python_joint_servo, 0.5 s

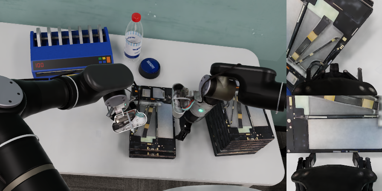R joints 93 29 -116 -91 56 47 30, 410 -62 59, 3 20 -98, 100 -10 1, 70. L joints -93 33 124 -89 12 -15 -36, 446 109 55, 14 -25 -96, -47 83 -28, 0. Camera -4 206 932, 52 -15 -84, -7 -99 13
right.servo_j([1.629, 0.511, -2.033, -1.587, 0.979, 0.828, 0.527])
right.gripper.move(0.070)
left.servo_j([-1.630, 0.585, 2.166, -1.550, 0.203, -0.270, -0.623])
left.gripper.move(0.000)

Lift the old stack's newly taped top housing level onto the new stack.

right.servo_j([1.668, 0.505, -2.006, -1.606, 1.000, 0.863, 0.549])
left.servo_j([-1.676, 0.594, 2.143, -1.591, 0.164, -0.272, -0.670])
